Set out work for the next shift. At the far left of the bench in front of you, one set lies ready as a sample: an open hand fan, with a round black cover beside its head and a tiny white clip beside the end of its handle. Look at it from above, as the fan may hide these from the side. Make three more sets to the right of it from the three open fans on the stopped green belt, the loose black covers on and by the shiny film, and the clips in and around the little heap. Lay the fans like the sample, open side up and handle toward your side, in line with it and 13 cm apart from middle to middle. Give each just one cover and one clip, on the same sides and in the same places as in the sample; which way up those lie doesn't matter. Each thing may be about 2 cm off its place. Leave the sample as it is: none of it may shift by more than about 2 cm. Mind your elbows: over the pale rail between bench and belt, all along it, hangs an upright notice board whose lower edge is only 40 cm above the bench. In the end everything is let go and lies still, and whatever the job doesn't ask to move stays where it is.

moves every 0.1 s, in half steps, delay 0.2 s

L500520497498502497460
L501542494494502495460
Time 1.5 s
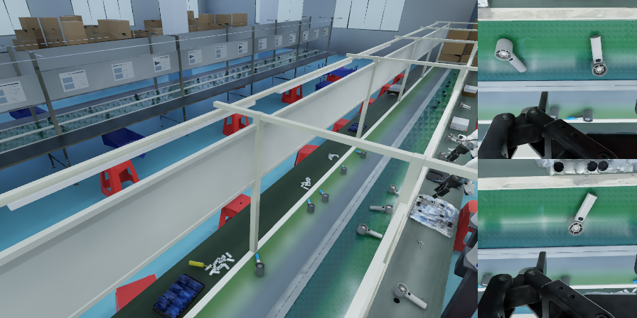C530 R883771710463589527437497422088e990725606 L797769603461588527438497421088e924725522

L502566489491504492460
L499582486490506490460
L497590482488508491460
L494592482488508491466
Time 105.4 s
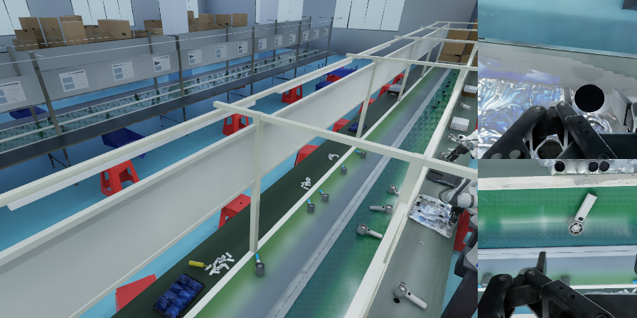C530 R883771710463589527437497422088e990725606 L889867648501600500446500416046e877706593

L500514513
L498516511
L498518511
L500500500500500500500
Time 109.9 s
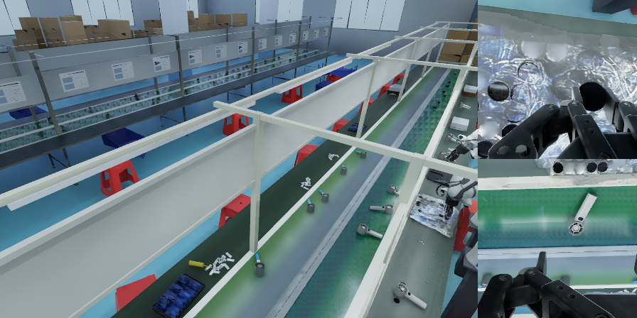C530 R883771710463589527437497422088e990725606 L869848640502599489446492416028e879699567

L403484476496502498490
L399494474
L398500472499502498490
L398504472502502499490
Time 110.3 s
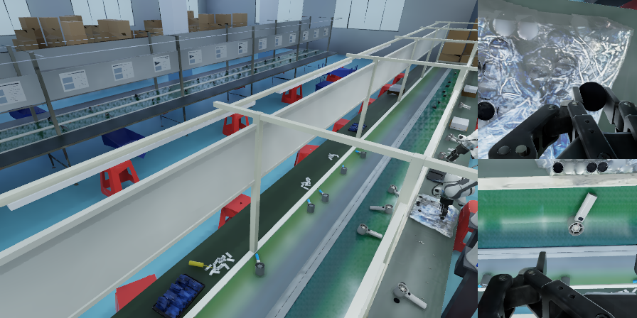C530 R883771710463589527437497422088e990725606 L857844636505599487447491416028e878698562

L400506471
L401510465504502502490
L402512461
L406516456505502504490
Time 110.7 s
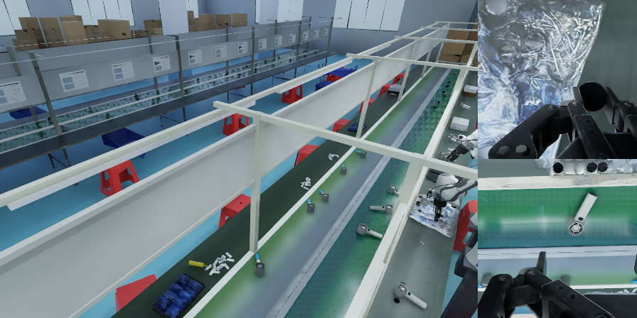C530 R883771710463589527437497422088e990725606 L845844632507599487447493416028e876698562

L408518452506502505490
L412520444506502505490
L414522440505502506490
L417522435506502508490
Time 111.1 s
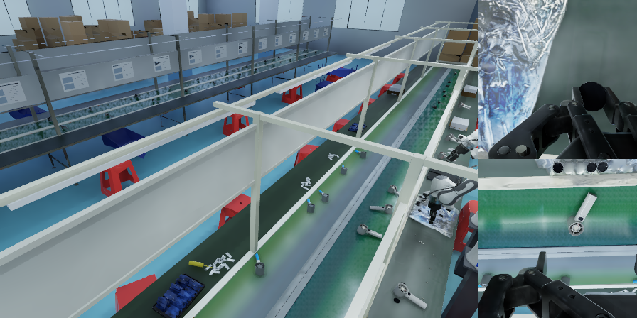C530 R883771710463589527437497422088e990725606 L831845624508599489447495415028e874698560

L419520433506504508490
L422520431506504508490
L424520430504502509490
L425520429504502509490
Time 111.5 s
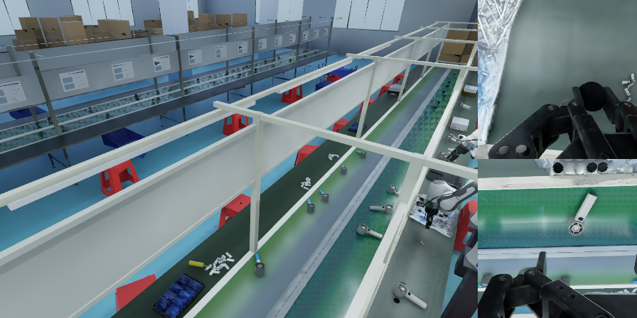C530 R883771710463589527437497422088e990725606 L820846614507599491447497415028e872698559

L425520429503502508490
L424520427503502508490
L423520425503502508490
L423522425502502509490
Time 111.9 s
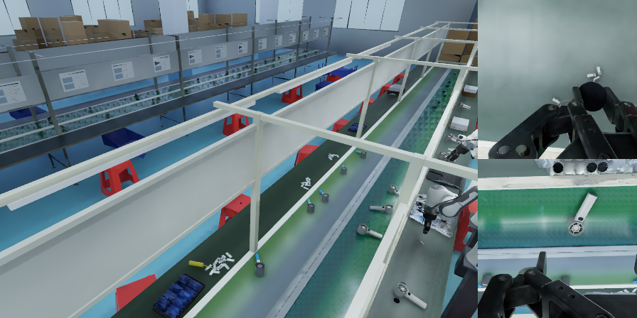C530 R883771710463589527437497422088e990725606 L811847604506600494447498415028e871698557

L422522424502502509490
L420524425500504507490
L416522423500504507490
L413522423499502508490
